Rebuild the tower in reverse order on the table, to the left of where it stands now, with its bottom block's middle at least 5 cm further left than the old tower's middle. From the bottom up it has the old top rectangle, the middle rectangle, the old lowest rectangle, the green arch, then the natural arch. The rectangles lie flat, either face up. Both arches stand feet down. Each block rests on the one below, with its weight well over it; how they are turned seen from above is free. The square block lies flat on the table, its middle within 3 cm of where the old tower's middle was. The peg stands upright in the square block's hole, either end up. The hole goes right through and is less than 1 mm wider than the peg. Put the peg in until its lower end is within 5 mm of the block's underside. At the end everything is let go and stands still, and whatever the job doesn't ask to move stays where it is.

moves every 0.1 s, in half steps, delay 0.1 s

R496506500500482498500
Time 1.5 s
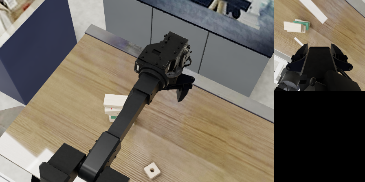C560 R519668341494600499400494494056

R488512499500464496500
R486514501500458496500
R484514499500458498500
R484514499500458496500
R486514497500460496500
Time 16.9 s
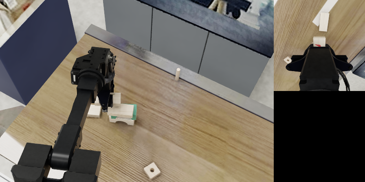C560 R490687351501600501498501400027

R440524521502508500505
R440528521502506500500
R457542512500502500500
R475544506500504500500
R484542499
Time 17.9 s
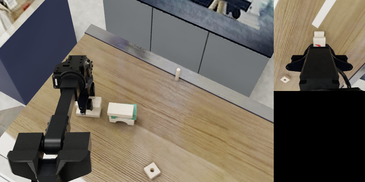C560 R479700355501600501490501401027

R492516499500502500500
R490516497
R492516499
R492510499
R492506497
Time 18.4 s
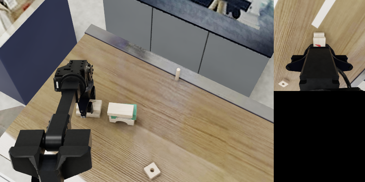C560 R478703355501600502489502401027

R490502499
R492502499
R492500501
R492500499
R494500501
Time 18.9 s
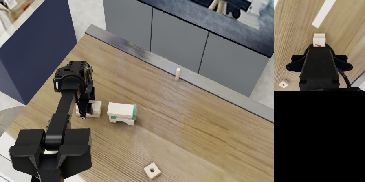C560 R478704354501600501489501401027

hold
hold
hold
R502504500500504502500
R504510500
R504514500500504504500
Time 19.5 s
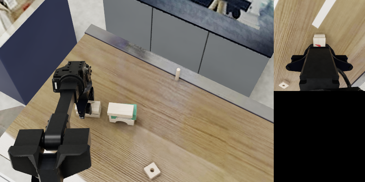C560 R478705354501600501489501401027

R508514499500506504500
R506510497
R504504498
hold
R502502498
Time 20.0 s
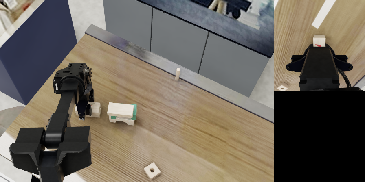C560 R477706355500600501488501401027

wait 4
R500496498498500500530
R499492494498500500530
R500474500500498500519
R503458506502500500500
R512440501
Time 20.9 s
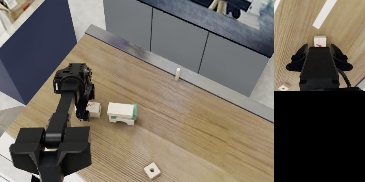C560 R477706354499600500488500401056

R518422500504496498500
R547420492
R572424484
R576450481
R564476482502506498500
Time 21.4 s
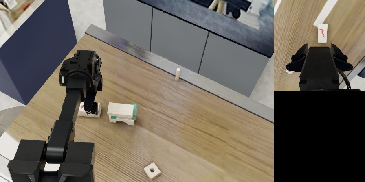C560 R485691351499600500489500401056

R550490482
R539492485
R529492489
R521500492
R517506493
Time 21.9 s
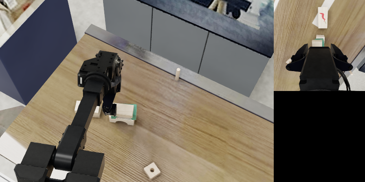C560 R494689349499600501487501401056

R515508493
R514508495
R516508497
R516510497
R512508497
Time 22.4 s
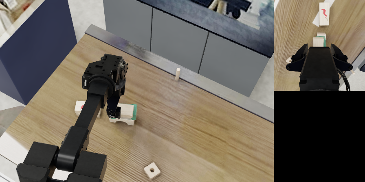C560 R496691348500600502487502401056

R508504497
R506500499
R506500497
R506500499
R506500499
hold
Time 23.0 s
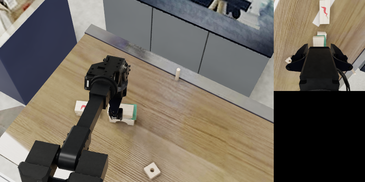C560 R497692348500600501487501401056

hold
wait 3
R502516498500500498495
R502534498498498496495
R502526496498498498490
R500510498498500500490
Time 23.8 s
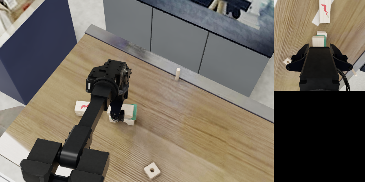C560 R498695348500600502487502401050

R498500502500500500490
R498500502500500500490
R500498502500500500490
R500498502500500500490
R485480507500500500490
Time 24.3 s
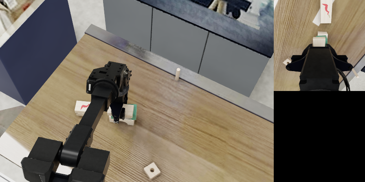C560 R498696348500600501487501401031

R475464508500498500490
R457470514502498500490
R444480519502500500495
R428490522500496500495
R424498523500494500495
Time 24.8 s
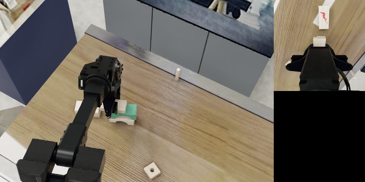C560 R492693350500600501486501401027

R438500519500496500505
R451512514
R461520513500498500500
R467522511
R471516510502498500500
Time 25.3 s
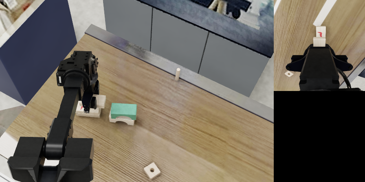C560 R481695353500600500488500401027

R481506508
R486508505
R490510503
R490514499
R490514501
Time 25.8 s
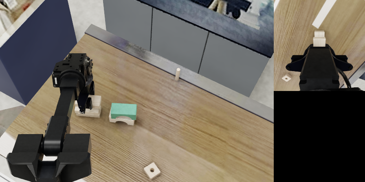C560 R478698355500600501489501401027

R490516499
R490516497
R492510497
R492502499
R492500499
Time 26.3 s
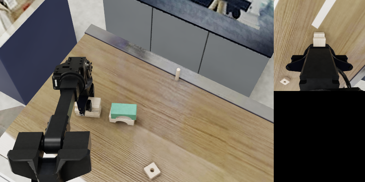C560 R478700355500600502489502401027

R492500499
R492500499
R492500499
R494500499
hold
hold
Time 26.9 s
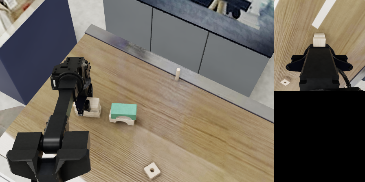C560 R477701354500600502489502401027

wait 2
R500506500
R500512500
R500516498
R500518498
R500512498
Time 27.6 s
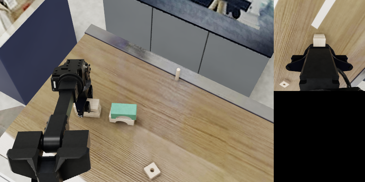C560 R477703355500600502489502401027

R500504500
hold
hold
hold
R500492502500500500529
R500484504500500500529
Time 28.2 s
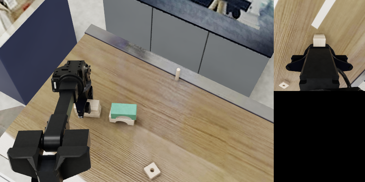C560 R477703355500600502489502401032

R510476503502500500519
R522470498
R539462493
R549454492500498500500
R565456490
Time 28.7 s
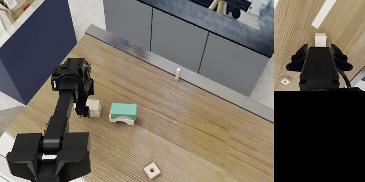C560 R479699353500600501491501400056

R573464488502500498500
R561470491
R553478491500500500500
R549486490
R547488492
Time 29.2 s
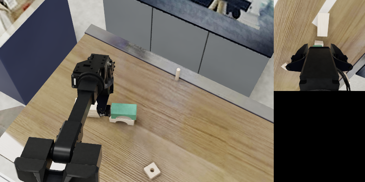C560 R490694351500600501493501400056

R539488493
R529496494
R520502496500498500500
R518506496
R516508495
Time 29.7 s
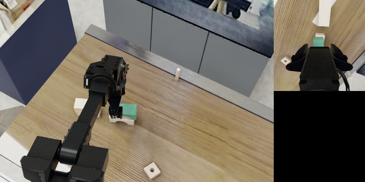C560 R496694350500600501493501400056

R516508495
R516510495
R514508497
R510504497
R508502499
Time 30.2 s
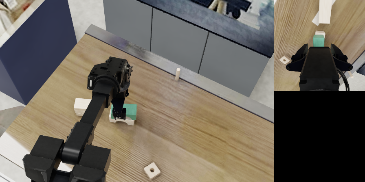C560 R498695350501600501493501400056

R508502497
R508500499
R508500499
R506500499
hold
hold
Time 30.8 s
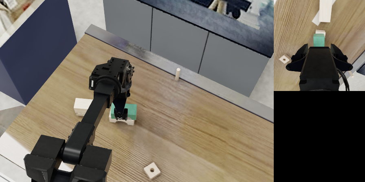C560 R499695350501600501493501400056

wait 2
R492514501500498500495
R486526503500496500495
R486530501498496500492
R492526499498498500492
R496514498500500500492
